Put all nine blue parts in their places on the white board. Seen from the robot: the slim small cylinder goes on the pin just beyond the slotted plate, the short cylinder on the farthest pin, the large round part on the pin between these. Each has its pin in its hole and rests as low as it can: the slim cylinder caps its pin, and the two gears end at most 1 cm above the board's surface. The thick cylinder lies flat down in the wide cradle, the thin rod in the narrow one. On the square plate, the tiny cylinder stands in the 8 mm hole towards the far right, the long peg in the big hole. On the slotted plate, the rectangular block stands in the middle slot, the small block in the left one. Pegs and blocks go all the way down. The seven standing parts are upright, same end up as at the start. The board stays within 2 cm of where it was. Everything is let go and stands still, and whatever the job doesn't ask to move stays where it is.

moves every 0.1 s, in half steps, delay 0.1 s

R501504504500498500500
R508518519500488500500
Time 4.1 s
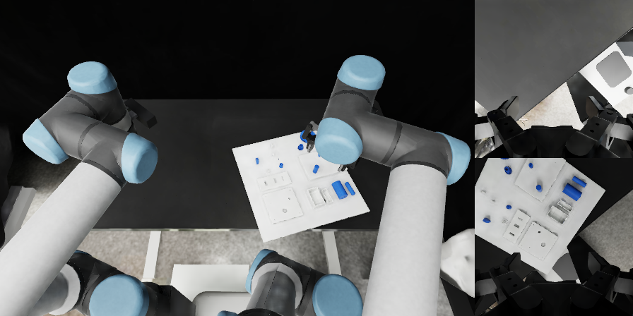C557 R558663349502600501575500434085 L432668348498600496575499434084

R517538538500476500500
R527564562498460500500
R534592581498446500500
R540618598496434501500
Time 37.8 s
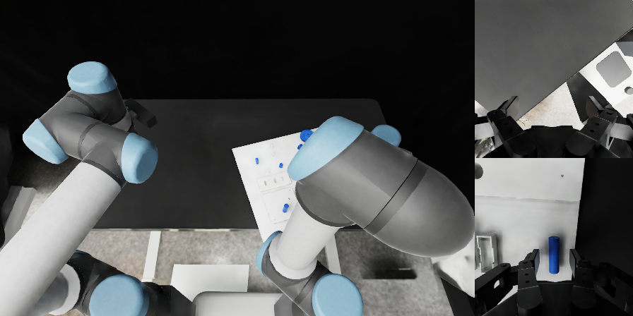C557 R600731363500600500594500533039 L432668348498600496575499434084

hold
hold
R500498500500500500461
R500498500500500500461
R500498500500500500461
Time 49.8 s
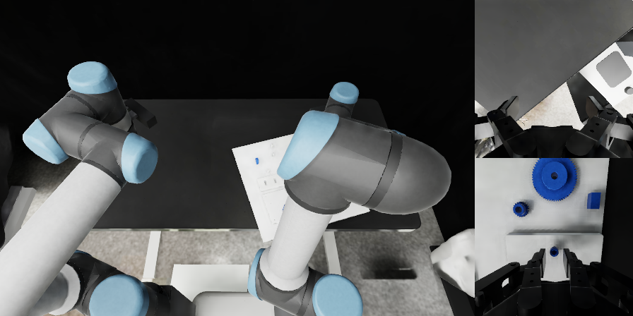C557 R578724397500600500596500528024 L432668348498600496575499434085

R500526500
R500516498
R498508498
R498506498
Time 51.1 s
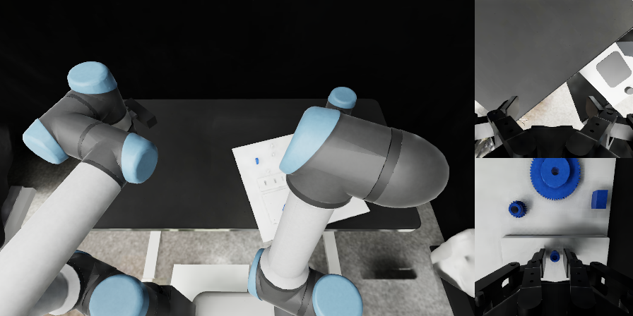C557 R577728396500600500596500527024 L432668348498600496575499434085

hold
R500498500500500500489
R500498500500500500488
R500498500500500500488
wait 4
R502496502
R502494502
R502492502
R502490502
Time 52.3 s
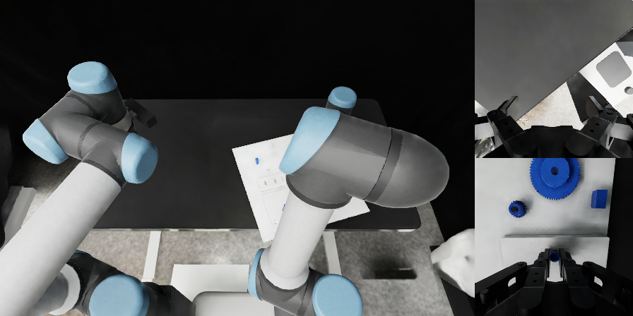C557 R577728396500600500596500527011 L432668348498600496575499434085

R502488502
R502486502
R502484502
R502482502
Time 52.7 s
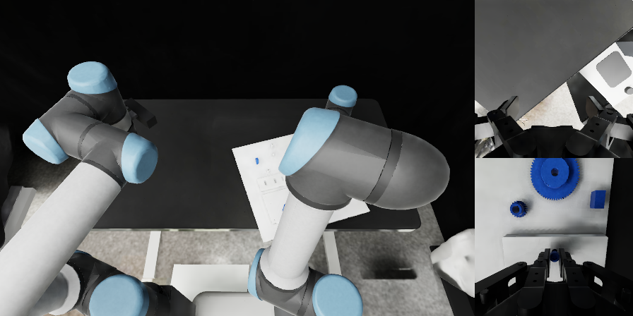C557 R577727396500600500596500527011 L432668348498600496575499434085

R502474502
R502466502
R502472502
R502478502
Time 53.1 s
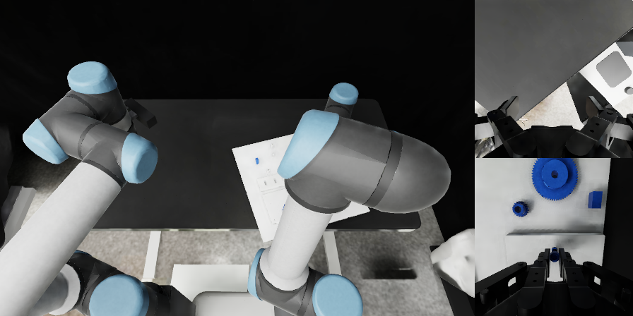C557 R577724396500600500596500527011 L432668348498600496575499434085

R502486502
R502492502
R502496502
hold
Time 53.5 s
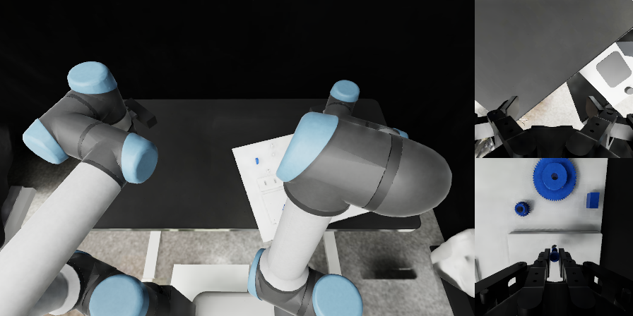C557 R577722396500600500596500527011 L432668348498600496575499434085

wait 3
R484498484
R441492438
R387490373
R338494305
R360498328
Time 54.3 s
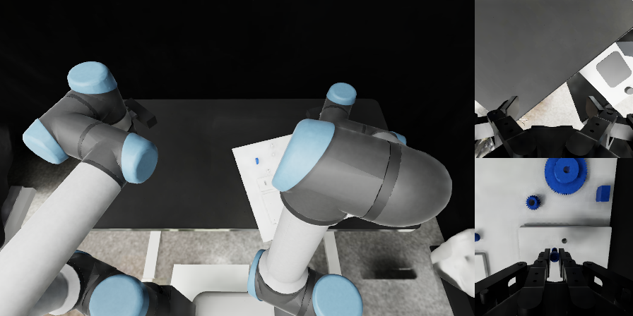C557 R572721390500600500596500527011 L432668348498600496575499434085

R351510298
R362522296
R383526316
R416524363
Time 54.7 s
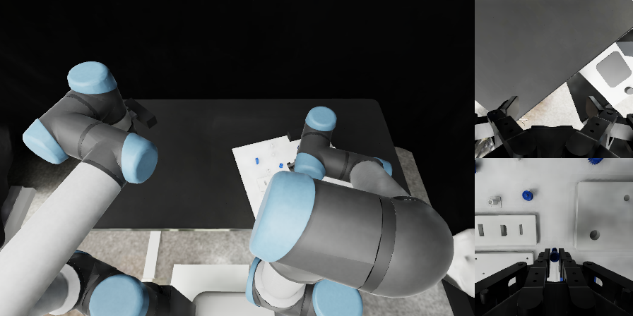C557 R552721364500600501596500527011 L432668348498600496575499434085

R448518411
R472512450
R485508474
R492506487
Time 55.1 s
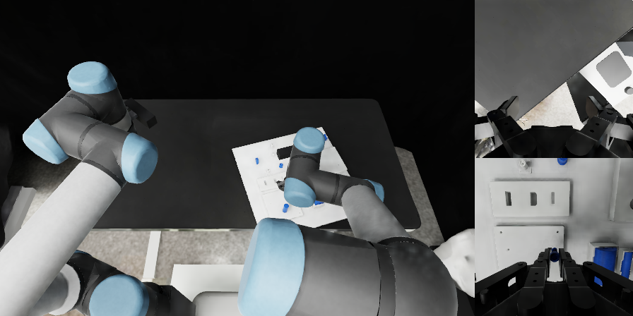C557 R546723354500600501596500527011 L432668348498600496575499434085

R493504491
R497504496
R496502498
hold
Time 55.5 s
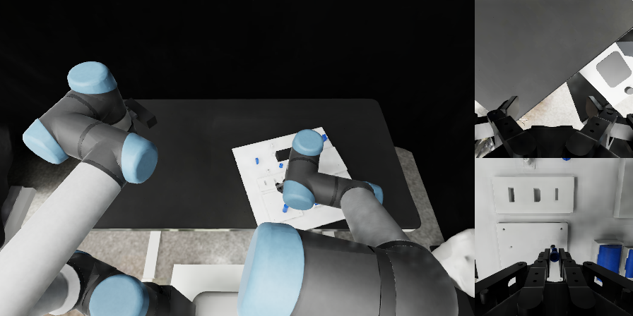C557 R546723353500600500596500527011 L432668348498600496575499434085

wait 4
R502504500
R500506500
R500508500
R498510498
R498510498
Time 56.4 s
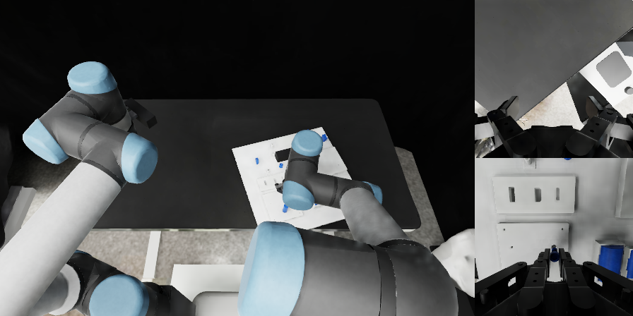C557 R545724353500600500596500527011 L432668348498600496575499434085

R498510498
R498510498
R500510498
R500510498
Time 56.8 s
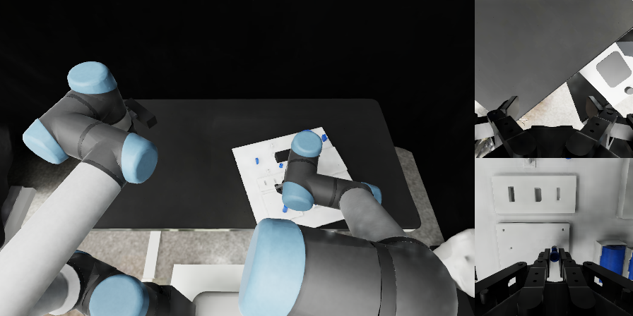C557 R545725353500600500596500527011 L432668348498600496575499434085

R500508498
R500508498
R500506498
R500506498
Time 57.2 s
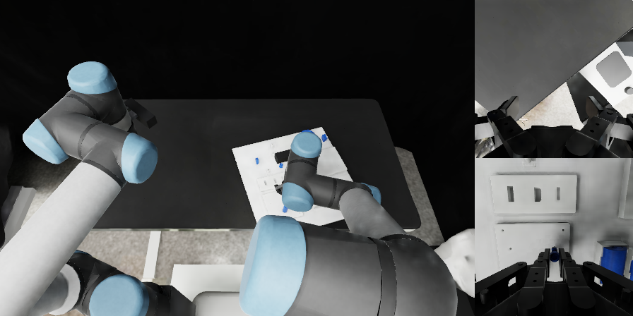C557 R545725353500600500596500527011 L432668348498600496575499434085

R500506498
R500506498
R500508498
R500506498
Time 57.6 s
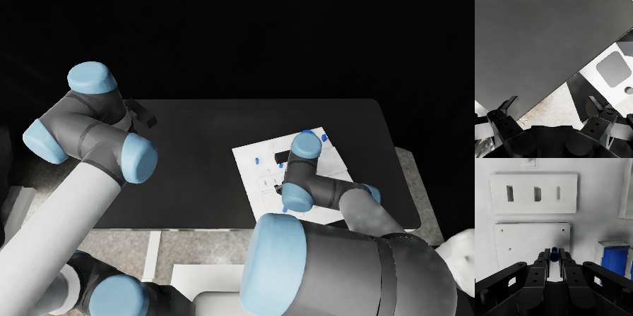C557 R545726353500600500596500527011 L432668348498600496575499434085

R500506500
R500506500
R500504500
hold
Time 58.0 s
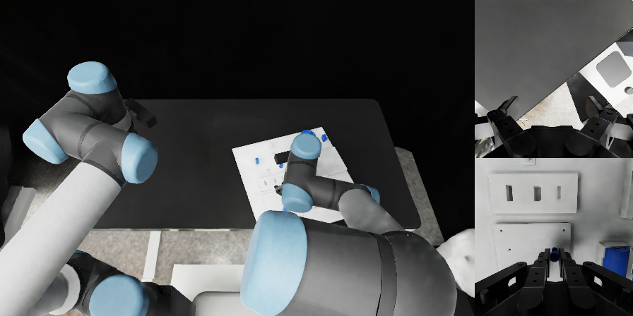C557 R545727353500600500596500527011 L432668348498600496575499434085

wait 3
R500502500
R500504500
R500506500
R500508500
R500508500
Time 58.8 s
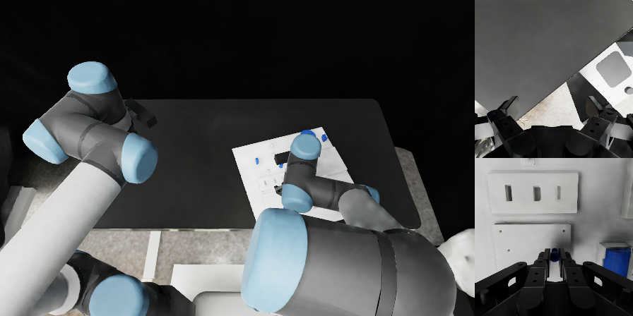C557 R545728353500600500596500527011 L432668348498600496575499434085

R500506500
R500504500500500500514
R500502500500500500512
R500500500500500500512
